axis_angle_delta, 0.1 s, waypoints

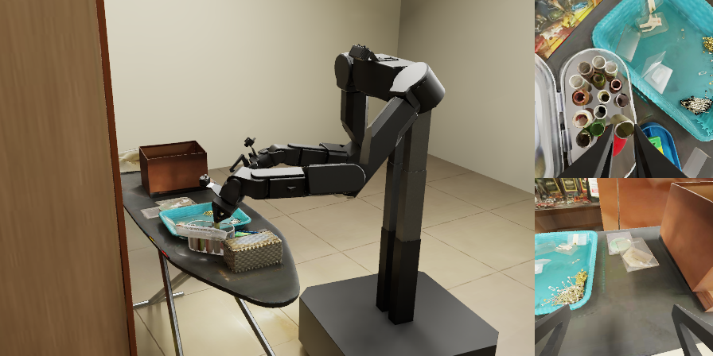R 449 -239 107, 93 -2 -36, -3 -100 -2, 99. L 612 105 100, 27 -46 -85, -69 -71 16, 19. Camera 1033 1686 823, -32 -88 -34, -94 34 0

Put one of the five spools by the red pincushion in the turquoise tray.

left position: -0.8 0.3 4.9; rotation: -0.27 -0.93 0.24 5.9; gripper: 1.3
